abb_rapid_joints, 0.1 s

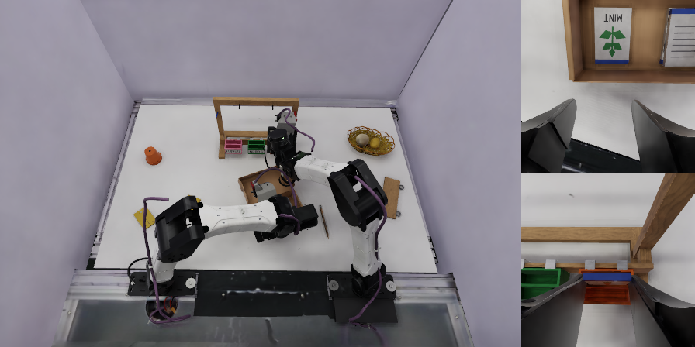R joints 34 119 75 15 31 15, 495 -61 96, 91 0 -42, -1 -100 -2, 43. L joints -73 112 86 -66 -30 -95, 162 -17 77, 46 20 -87, 39 -92 -1, 61. Camera -149 10 974, 50 0 -87, 1 -100 1
T_ROB_R: MoveAbsJ [33.9,118.9,75.0,15.1,31.2,15.0], vmax, fine, tool0;
T_ROB_R: g_MoveTo 43.1;
T_ROB_L: MoveAbsJ [-73.1,112.4,85.7,-65.9,-30.0,-95.1], vmax, fine, tool0;
T_ROB_L: g_MoveTo 61.5;

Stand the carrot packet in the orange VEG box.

T_ROB_R: MoveAbsJ [33.9,119.1,75.0,15.7,31.1,14.6], vmax, fine, tool0;
T_ROB_R: g_MoveTo 30.9;
T_ROB_L: g_MoveTo 61.0;
